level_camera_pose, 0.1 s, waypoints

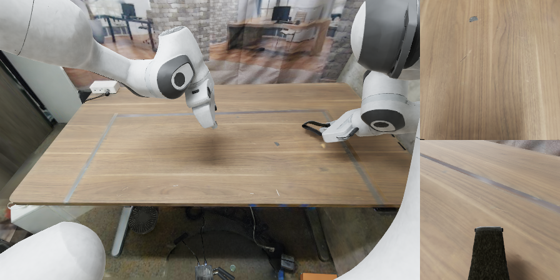R 431 536 561, -50 66 56, 76 3 65, 24. L -2 426 517, 34 94 0, 0 0 -100, 76. Camera 621, -3 73 69, 100 4 0
R608634390450566556576503565024 L500607379534594500500500400076

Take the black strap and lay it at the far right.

R611645396449565557574500567021 L499606379532595501500501400078
